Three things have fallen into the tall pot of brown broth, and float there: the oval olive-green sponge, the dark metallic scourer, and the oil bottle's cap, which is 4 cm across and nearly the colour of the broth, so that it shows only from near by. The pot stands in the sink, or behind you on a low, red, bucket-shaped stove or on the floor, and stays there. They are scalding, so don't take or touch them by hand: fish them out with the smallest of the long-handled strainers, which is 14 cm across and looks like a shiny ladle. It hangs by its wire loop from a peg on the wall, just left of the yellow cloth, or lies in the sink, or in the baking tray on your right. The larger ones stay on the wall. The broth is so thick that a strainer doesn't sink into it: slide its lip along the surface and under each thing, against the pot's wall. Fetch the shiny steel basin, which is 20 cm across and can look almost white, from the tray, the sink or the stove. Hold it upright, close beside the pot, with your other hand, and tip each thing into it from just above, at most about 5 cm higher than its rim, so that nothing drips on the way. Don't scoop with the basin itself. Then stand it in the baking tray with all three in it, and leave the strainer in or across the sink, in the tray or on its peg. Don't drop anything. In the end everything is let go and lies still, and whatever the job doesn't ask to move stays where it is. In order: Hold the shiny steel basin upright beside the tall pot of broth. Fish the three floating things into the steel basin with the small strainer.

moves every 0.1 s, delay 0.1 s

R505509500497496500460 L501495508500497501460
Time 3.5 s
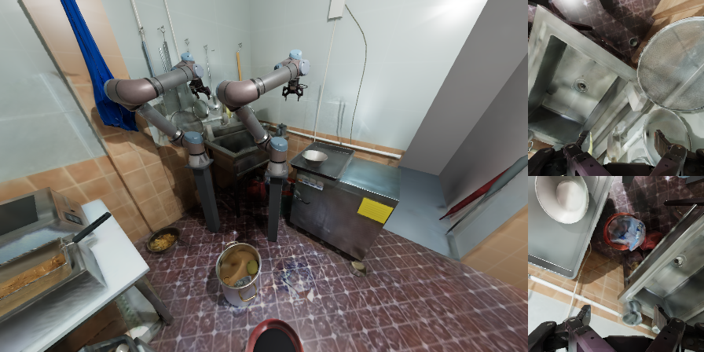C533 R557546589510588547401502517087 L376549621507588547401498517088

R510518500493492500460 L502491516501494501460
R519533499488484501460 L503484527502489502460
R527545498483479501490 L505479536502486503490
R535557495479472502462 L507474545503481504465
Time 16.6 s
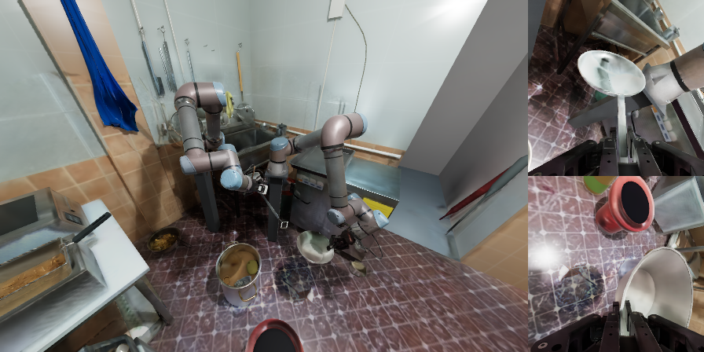C533 R592706381443582503418443503010 L494638431532565569569434530017

hold
hold
hold
R497508493499501499490 L502525483495505505490
R493516487499502499490 L504550465490510511490
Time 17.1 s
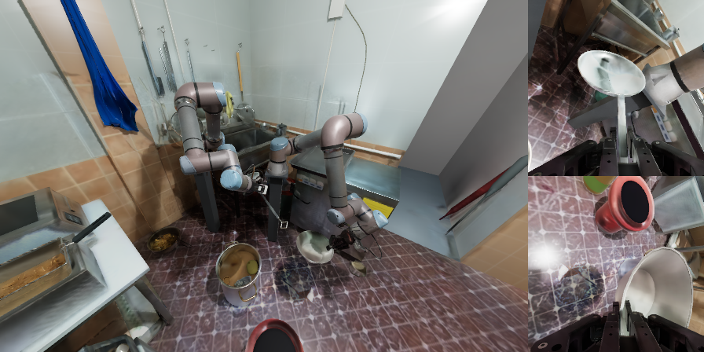C533 R592706381443582503418443503010 L494638431532565569569434530017

R491520484499503499490 L506576450484515517490
R490522483500503500490 L507594442480519521490
R492517487 L511604439476524523490
R495512491 L513609439473527523490
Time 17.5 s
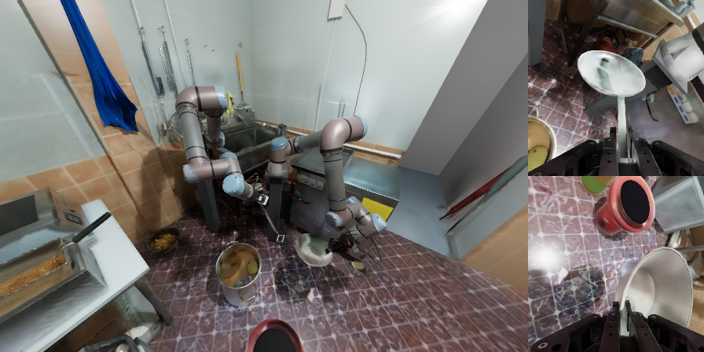C533 R590711377443582504418443505010 L496656419529578555581449529017

R497507495 L516606443471531522490
R498504498 L519602447470534520490
R499502499 L521591454470536517490
L522581461470537513490
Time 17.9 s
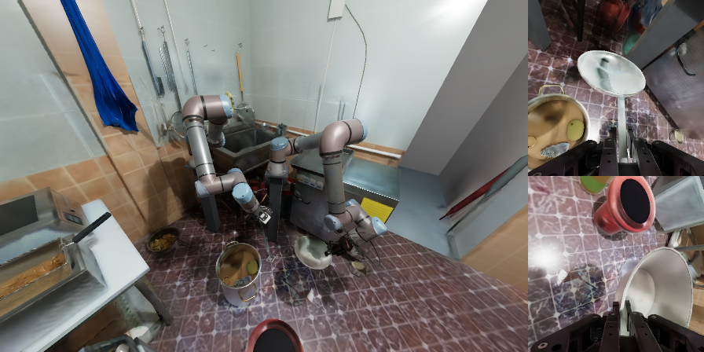C533 R589712376443582504418443506010 L500682405524593527594472516017

L520565469472534509490
L518553476475531506490
L514538483480525503490
L511528489485519501490
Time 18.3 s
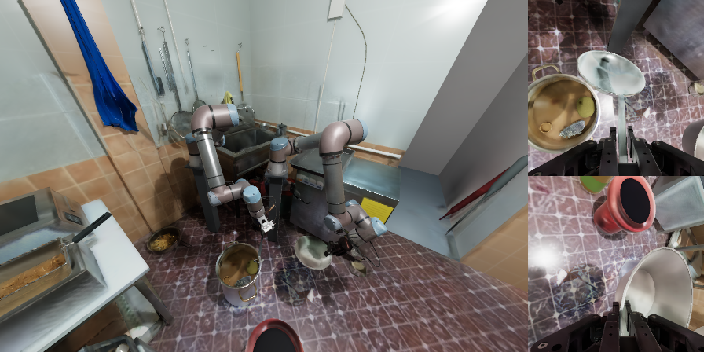C533 R589712376443582504418443506010 L504697397519598499598481495017

L507518494490513500490
L505511497494508500490
L503506499497504500490
L501503500
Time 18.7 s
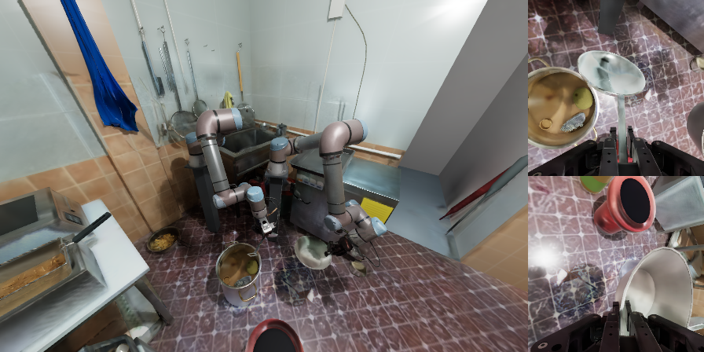C533 R589712376443582504418443506010 L506701395519598489597480487017

L501502501
hold
hold
hold
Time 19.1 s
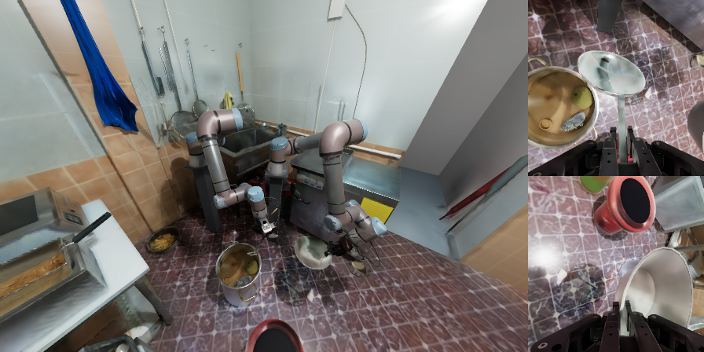C533 R589712376443582504418443506010 L506702395518598488597480486017

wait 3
R494507499500504500490 L494502497496501503490
R488515498500507500490 L490505495493502505490
R479527497500513500490 L482508490486504510490
R471537496500517500490 L475511486481505513490
R462548495500522500490 L468514482474506517490
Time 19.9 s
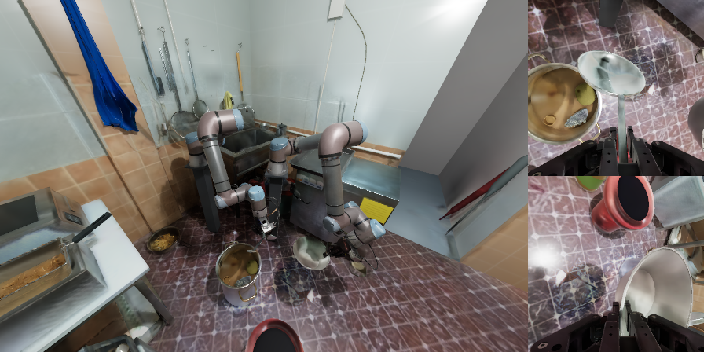C533 R586716376444582508419443511010 L503703394513597481598484485017

R455555494500526500490 L462515479469507520490
R449562494500529500490 L457516478466508522490
R445567495500532500490 L453515477464509523490
R442570495500533500490 L449514479464511523490
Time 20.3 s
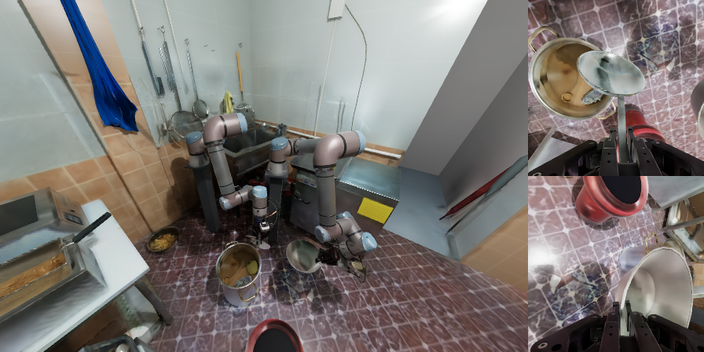C533 R575729374447582520423443529010 L494708389495590456598497482017

R440571496500534500490 L445513480463512523490
R440571497500533500490 L443509483463513522490
R439571498500532500490 L441507486462513521490
R441568499500528500490 L440504493463514521490
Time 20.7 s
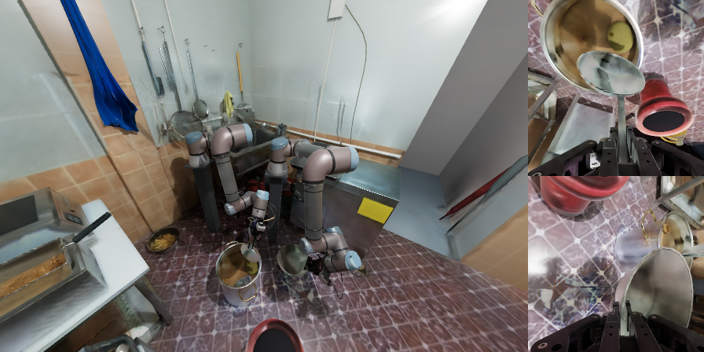C533 R561746373454582533434443549010 L481711384474570433596509472017

R443565501500525500490 L440501498463514520490
R449559502501519500490 L444506505467514518490
R454553503501514500490 L448511509470513515490
R463543503500509500490 L458518510477511511490
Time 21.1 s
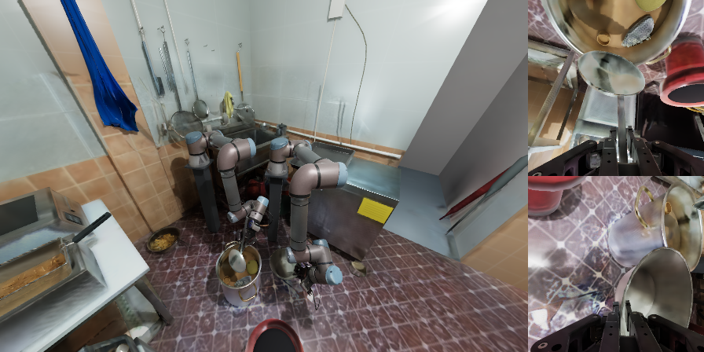C533 R547761373461582542445443561010 L467712383456542420590513458017

R470535503500506499490 L468523510483509508490
R480524502500504499490 L479519508489506505490
R487515502 L488513505494504503490
R493509501 L494507503496502502490
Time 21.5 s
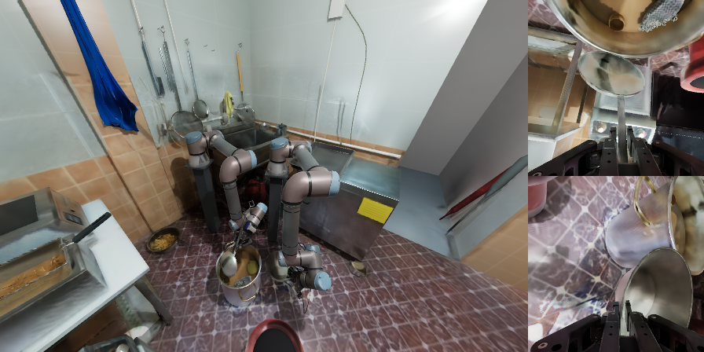C533 R541768373464582543447443563010 L460717386449528419586513450017

R497505501 L497503501
R498503501
R499502501
hold
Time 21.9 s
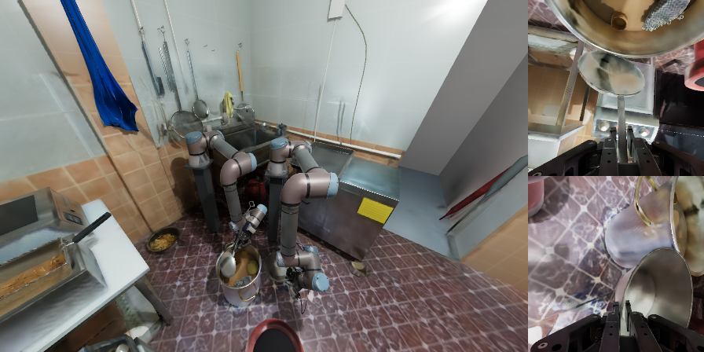C533 R540769373464583544448444564010 L459718386448526419585513449017

hold
hold
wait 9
L502504495502502501490
L503511492504503503490
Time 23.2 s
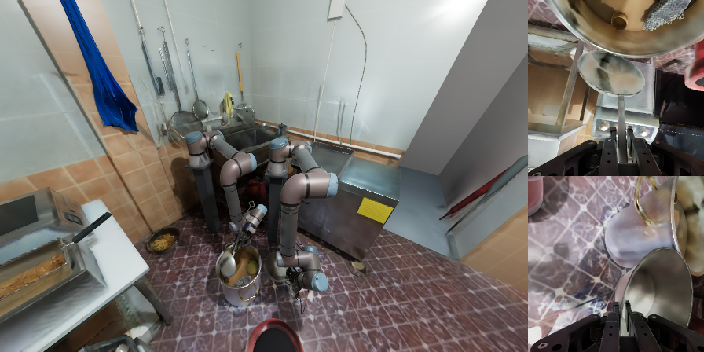C533 R540770373465583544448444564010 L459718386448526419585513449017

L504520486506506505490
L505528482508508507490
L504539481508509509490
L502548482507509511490
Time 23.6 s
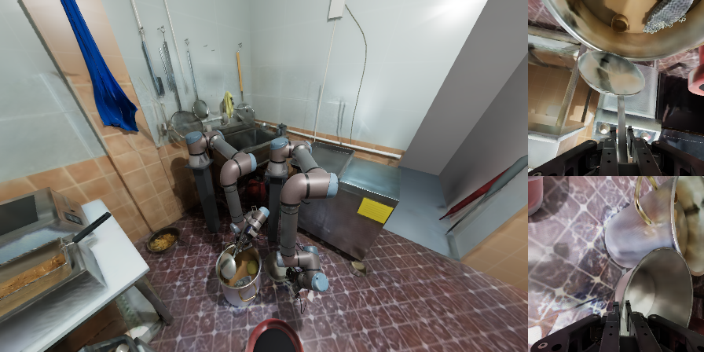C533 R540770373465582544448443564010 L461723382443528423582519446017

L501552484505508511490
L500554487503506510490
L499550492502504508490
L499546495501503505490
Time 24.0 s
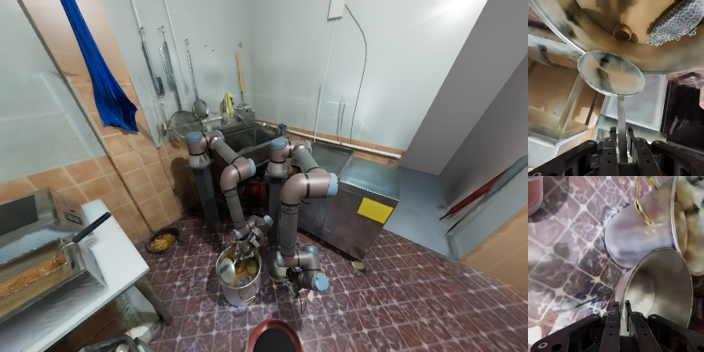C533 R540770373464582544448443564010 L461735378436526428576528442017

L498537498500502503490
L498530500
L501519505501500500490
L505511510501500498490
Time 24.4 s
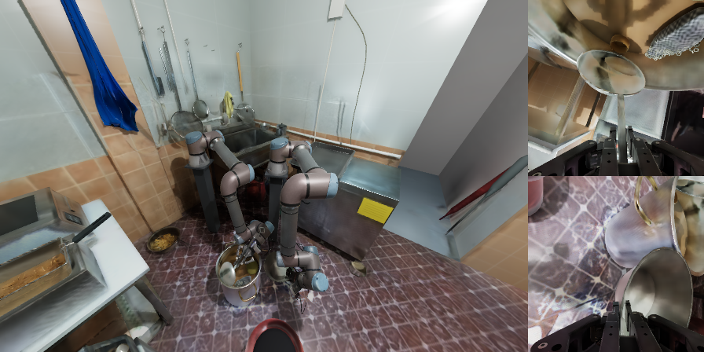C533 R540770373464582544448443564010 L461743377434524429575530441017

L511504517503499496490
L517500523504498494490
L523494527504498492490
L526492532505498490490
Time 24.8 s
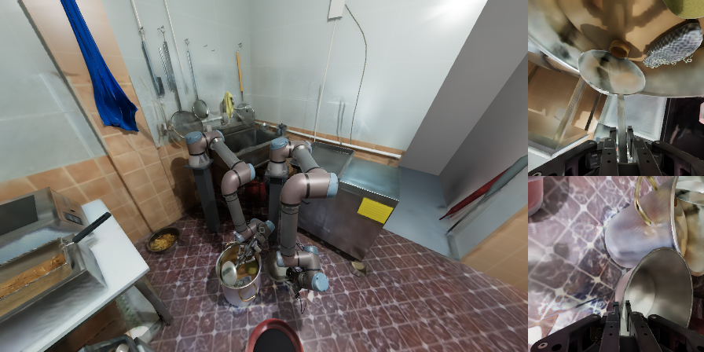C533 R540770373464583544448443564010 L464744381436528429577528442017

L526492533505498490490
L526492533505498490490
L523493529505498491490
L520495525504499492490
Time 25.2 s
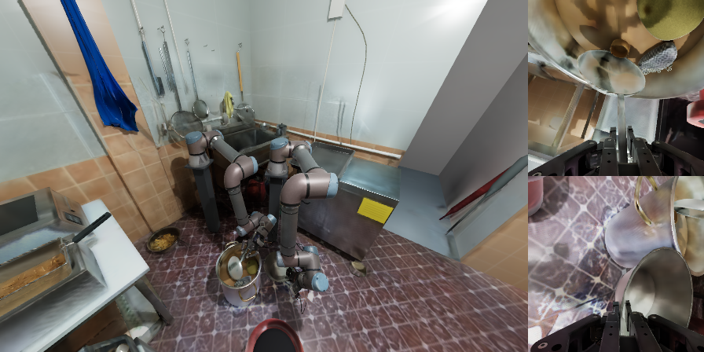C533 R540770373464582544448443564010 L471742389440536429580524445017

L511484516504500493490
L504473508504500494490
L488466500510503490490
L476463494516506486490
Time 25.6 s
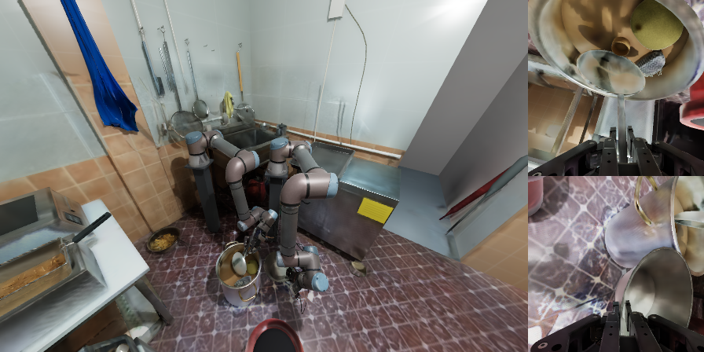C533 R540770373464583544448443564010 L473738393442543430581521446017

L459470487523511480490
L447479482528514475490
L441489481527520470490
L440495481524525468490
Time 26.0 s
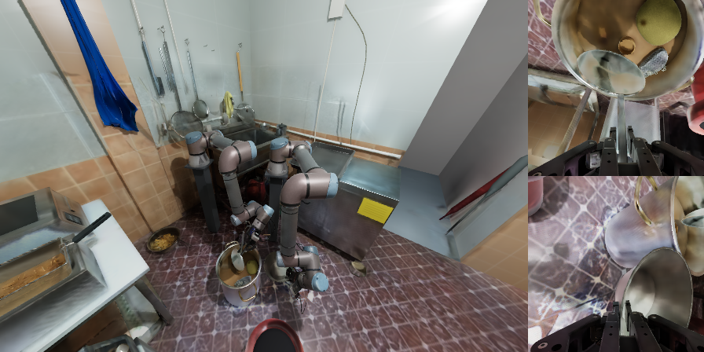C533 R540770373464583544448443564010 L463731389446564446579518442017

L444497487520530467490
L449497494517534468490
L445508493517533468490
L441519491519530467490
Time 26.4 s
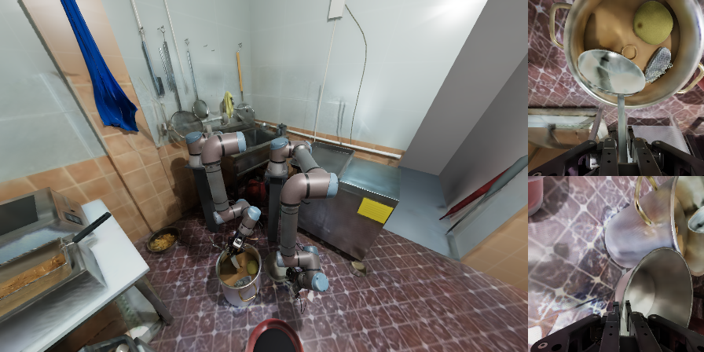C533 R540770373464583544448443564010 L450731385456585471567509426017

L437530487515526468490
L434538484511522470490
L442536486506519475490
L449533490503517480490
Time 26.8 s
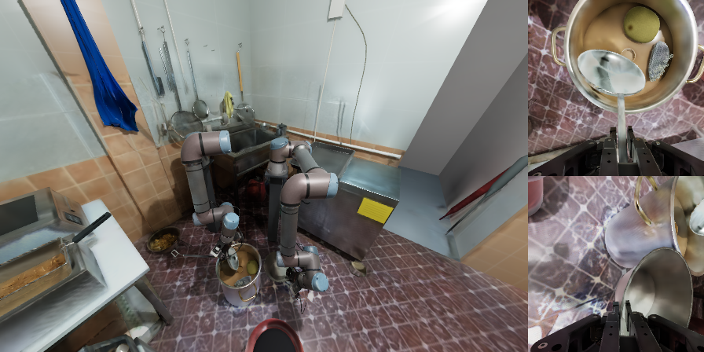C533 R540770373464583544448443564010 L435737382476597489551503414017

L464526496501512487490
L477517498501508492490
L487511500500504496490
L493507501
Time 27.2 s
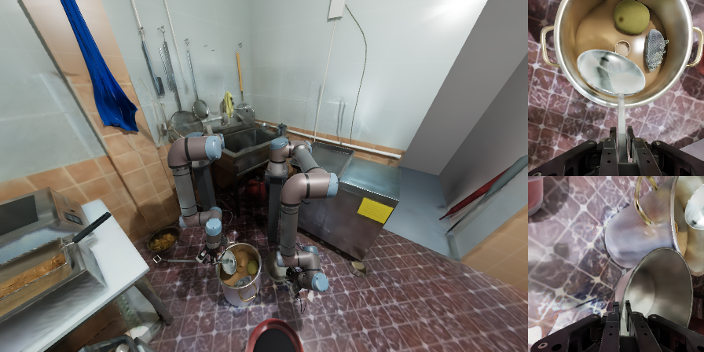C533 R540770373464583544448443564010 L427742380486599492542499409017

L496505502
L498504502
L499503502
L500502502
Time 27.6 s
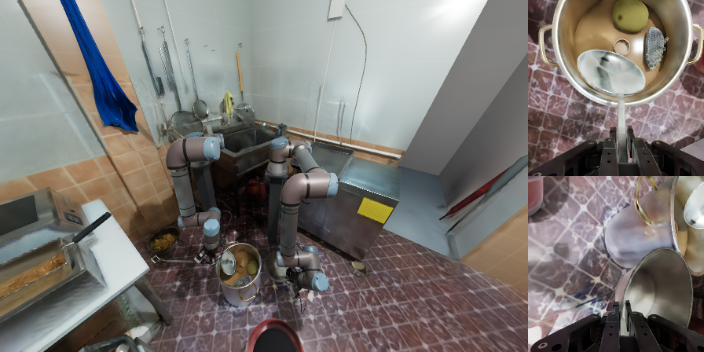C533 R540770373464582544448443564010 L426743380486599492542498409017

hold
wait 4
L501506497500499500490
L501513494500498500490
L502524491500496499490
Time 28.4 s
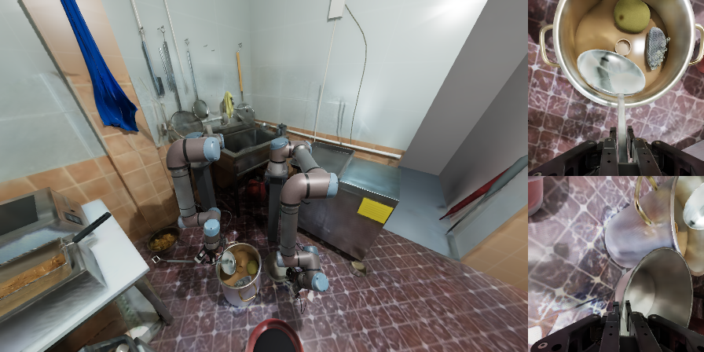C533 R540770373464582544448443564010 L426744381486599492542499409017

L502532489500495499490
L502534490500495499490
L501533490500496499490
L504527494500498497490
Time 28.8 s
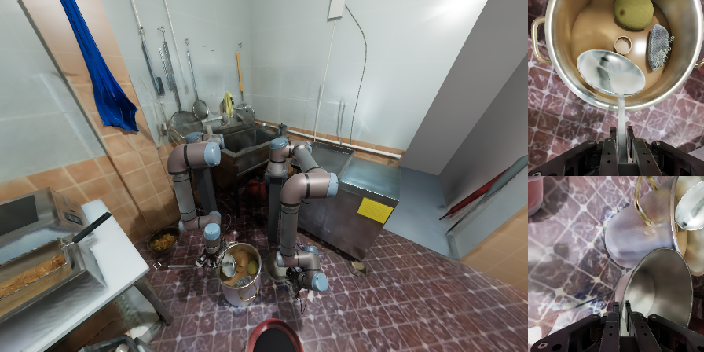C533 R540770373464582544448443564010 L426752379487599492546499411017

L507521496500499495490
L511518499501500492490
L514516500501500490490
L517516501502500488490
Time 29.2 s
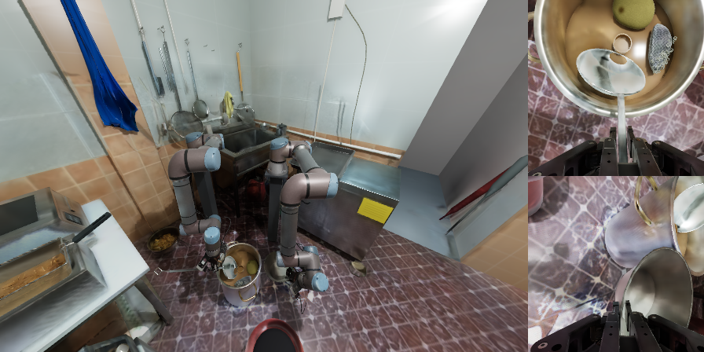C533 R540770373464583544448443564010 L428757378492599492547497412017

L519516502502500488490
L522516502502500487490
L524516502502500487490
L527514503501501489490
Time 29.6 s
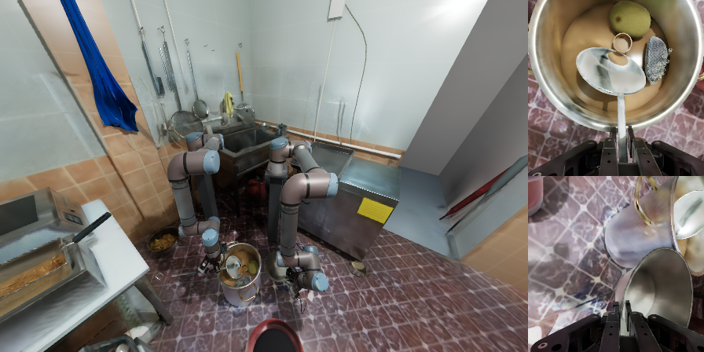C533 R540770373464583544448443564010 L433761379502600494546494412017

L529512504501501490490
L530509505501501493490
L532507505501501494490
L532505505500501496490
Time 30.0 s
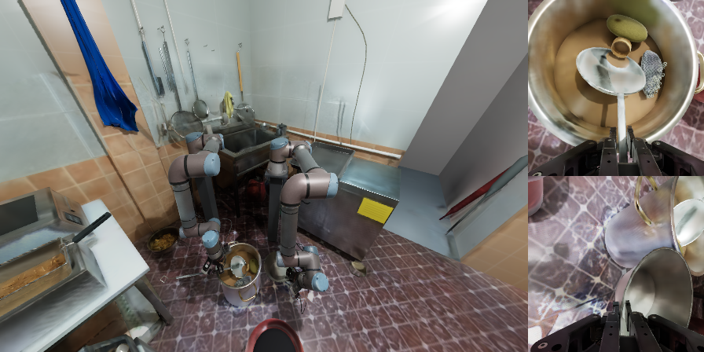C533 R540770373464583544448443564010 L440764380509599495545491411017

L532504506500501497490
L532503506
L533502506
L532501505500501499490
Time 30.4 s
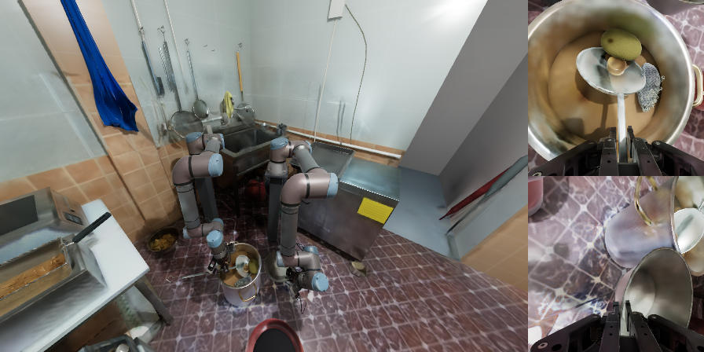C533 R540770373464583544448443564010 L448765382511599495544490411017

L531501505
L528501505
L524501504500501499490
L515502503501501496490
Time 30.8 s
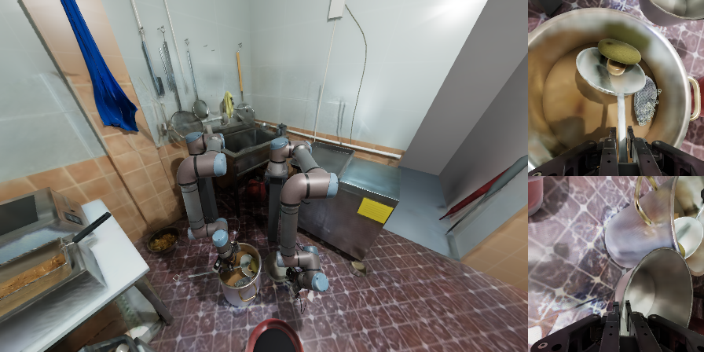C533 R540770373464583544448443564010 L455765383512599495544490411017

L507504501501501494490
L499506500502501489490
L492508498502501486490
L488508497502501482490
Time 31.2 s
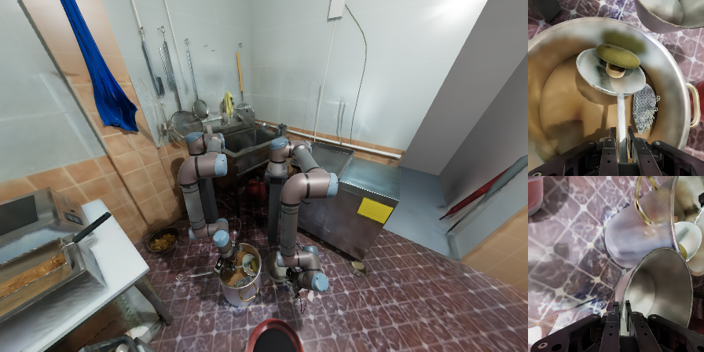C533 R540770373464583544448443564010 L456766383518598496543489410017

L485508498502501479490
L483504501501503478490
L482501503500506477490
L481497506499508477490
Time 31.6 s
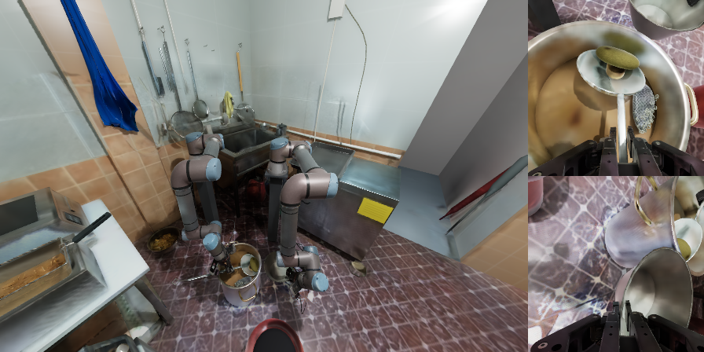C533 R540770373464583544448443564010 L453767383534594497539483409017

L480494508499510477490
L481491508499510478490
L481490508500510478490
L483489507500509480490
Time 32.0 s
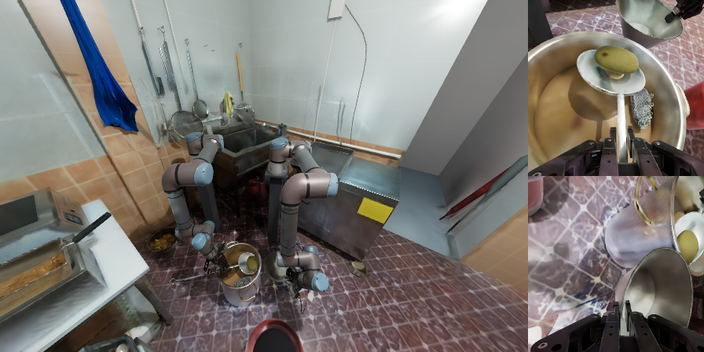C533 R540770373464583544448443564010 L448766385551586493528476407017

L484490506501508481490
L487491505501507484490
L489492504501506487490
L493495502500504491490
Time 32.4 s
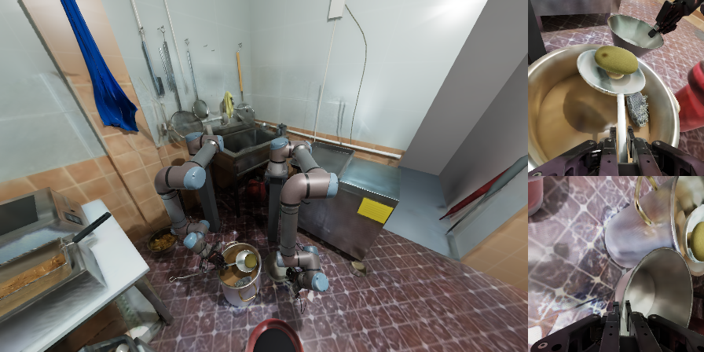C533 R540770373464583544448443564010 L445764387562578490518474405017

L495496501500502494490
L497498500500501497490
hold
hold
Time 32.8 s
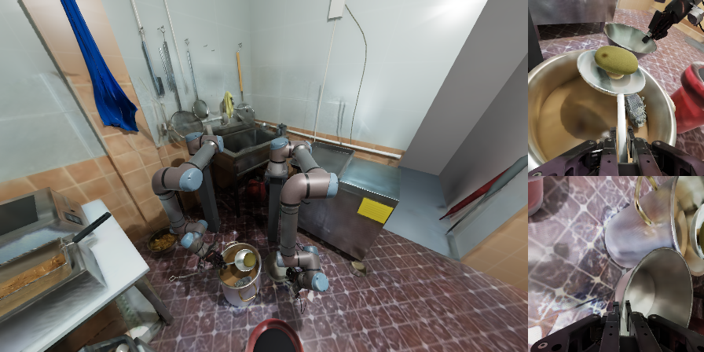C533 R540770373464583544448443564010 L444763387566575489515473405017

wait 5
L504492498499500499490
L508484497
L519473491498499498490
L530462484496499498490
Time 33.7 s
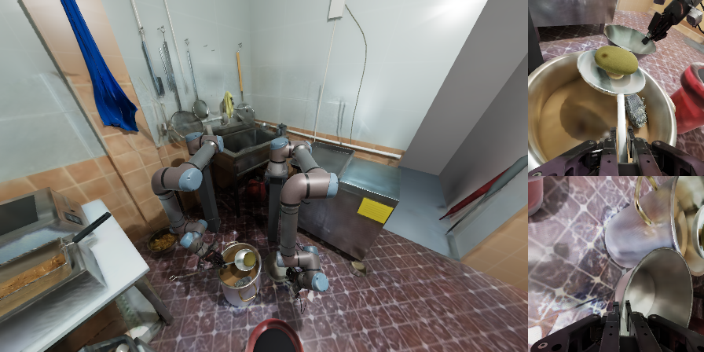C533 R540770373464583544448443564010 L445761387566574489515473405017

L548465477496499497490
L563470473495498497490
L575481469496498497490
L583489467496499498490
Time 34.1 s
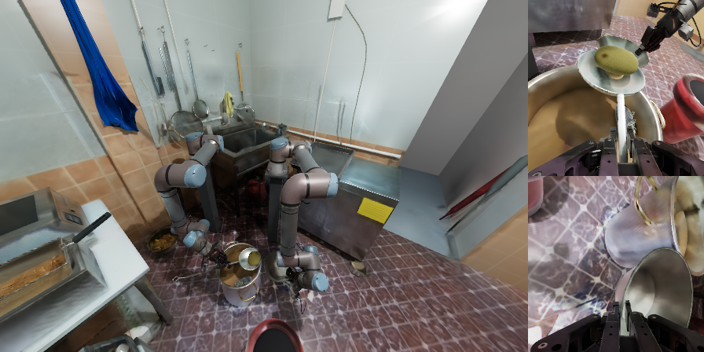C533 R540770373464583544448443564010 L456754382568572488515470406017

L587496466495499499490
L589502468494499501490
L570493471486499507490
L552483475480499513490
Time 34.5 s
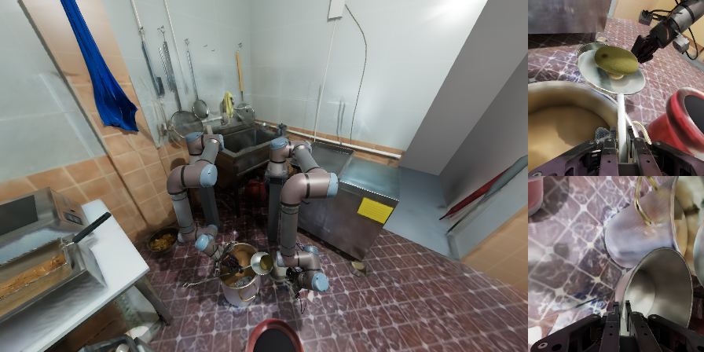C533 R540770373464583544448443564010 L476753374568572485516466408017

L531472481474500517490
L516465486471500520490
L509457490469500521490
L506456496468500522490
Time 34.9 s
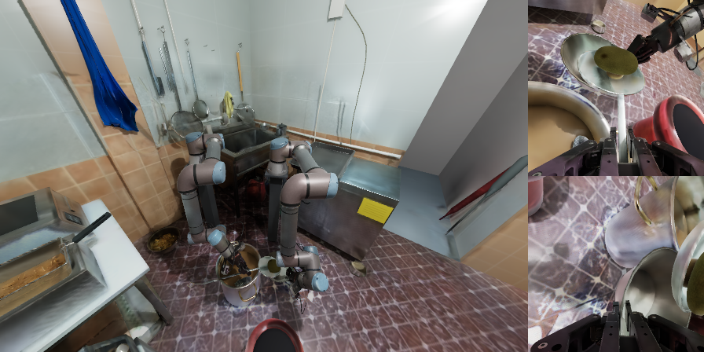C533 R540770373464583544448443564010 L483748370557576470523450416017

L507457502468500523490
L509457506467500523490
L512459512467500523490
L514459516467500523490
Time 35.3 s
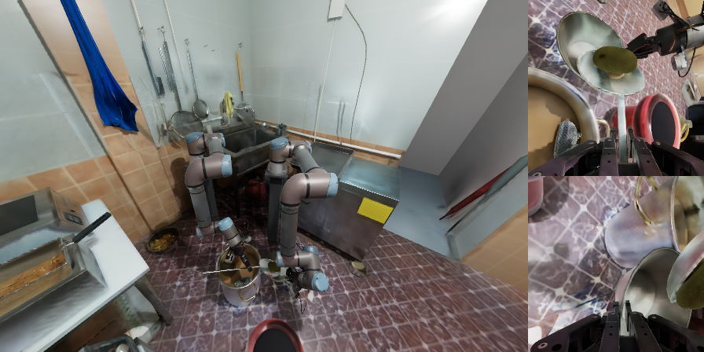C533 R540770373464583544448443564010 L485739371543575450535435432017

L517461521467500522490
L520462524468500522490
L523465528468500522490
L524469533468501523490
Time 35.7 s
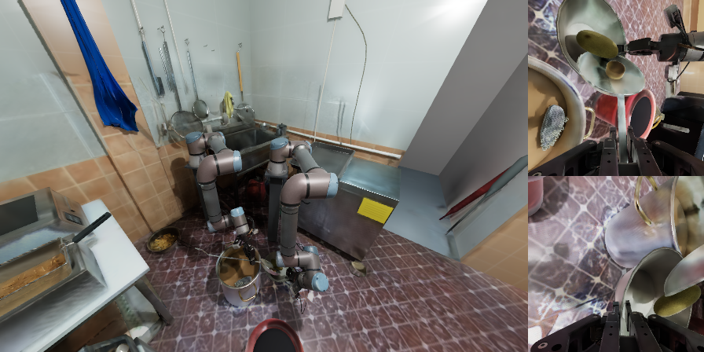C533 R540770373464583544448443564010 L489730376529566431548427451017

L526474537468501523490
L528476539468501523490
L529480541468500522490
L530483543468500522490
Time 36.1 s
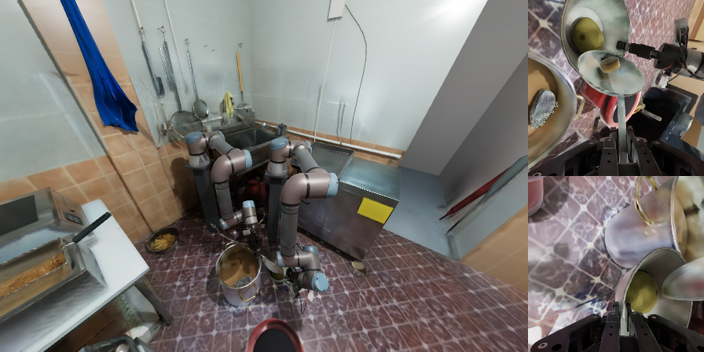C533 R540770373464583544448443564010 L496724385518550415562428470017

L526486538471500520490
L522487532473500519490
L511488518479501515490
L502488505484501511490
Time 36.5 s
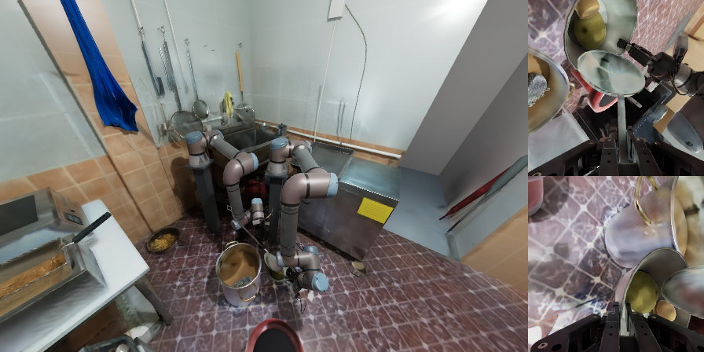C533 R540770373464583544448443564010 L502721393511531406574434487017

L498490499489501507490
L497493497494500504490
L498495497496500502490
L499497498
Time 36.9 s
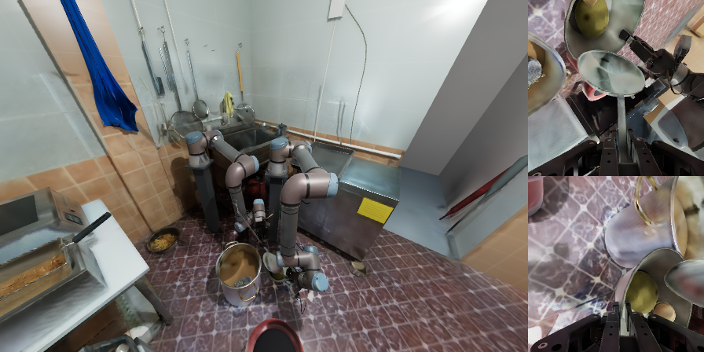C533 R540770373464583544448443564010 L501719393509523403578438492017

L499498499
hold
hold
hold
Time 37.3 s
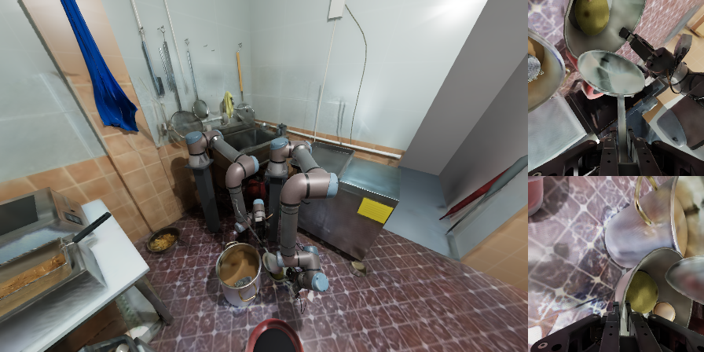C533 R540770373464583544448443564010 L501719393509522403578438493017

hold
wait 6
L496489501503501498490
L491478501505503495490
L480472503511506489490
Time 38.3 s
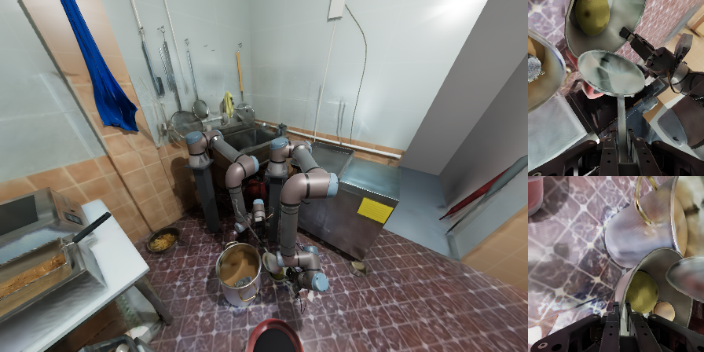C533 R540770373464583544448443564010 L500718393509523403578438492017

L470470504515509483490
L458477510520514478490
L448484515524518474490
L443493520526523473490
